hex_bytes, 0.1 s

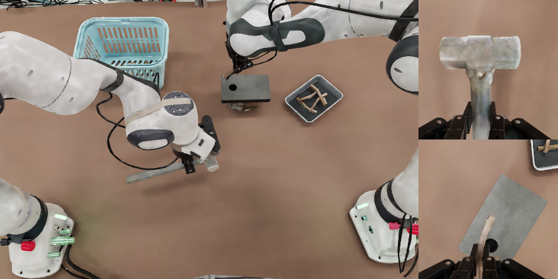R 89 901 721, 1 100 0, 52 0 -86, 9. L -79 991 410, -1 100 -1, 27 0 -96, 26. Camera 1071, -1 89 45, 100 1 0

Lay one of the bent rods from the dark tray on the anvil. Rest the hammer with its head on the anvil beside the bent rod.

7FF7C887B8187F6805FFF800800800800800800FFF
